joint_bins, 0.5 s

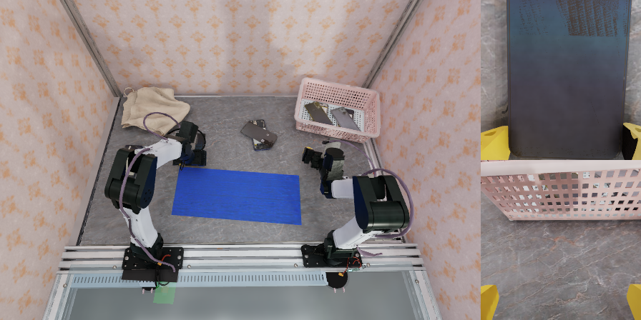R joints 1 90 24 39 7 10, 385 -318 61, 88 -11 -46, -17 -98 -10, 93. L joints -13 106 64 -29 -3 -15, 377 204 14, 32 -3 -95, -2 -100 3, 74. Camera -166 27 945, 50 -2 -86, -1 -100 2

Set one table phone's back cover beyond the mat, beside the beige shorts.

128 128 128 128 128 128 255 129 124 124 125 132 130 238
